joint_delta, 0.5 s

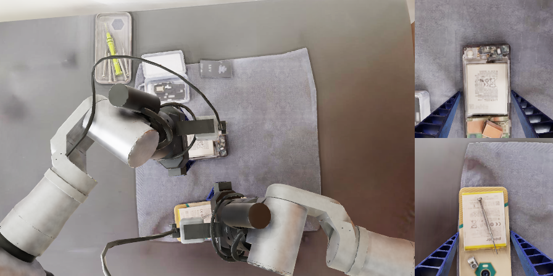R joints -39 -37 61 -107 -51 66 -115, 255 -9 15, -2 43 -90, 100 5 0, 82. L joints -54 24 -45 -62 63 67 142, 422 25 15, 2 -39 -92, -100 -5 0, 82. Camera 313 -29 861, 14 2 -99, -6 -100 -3

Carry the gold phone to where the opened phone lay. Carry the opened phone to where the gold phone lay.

R499496497485501509509482 L495515483480515498482481
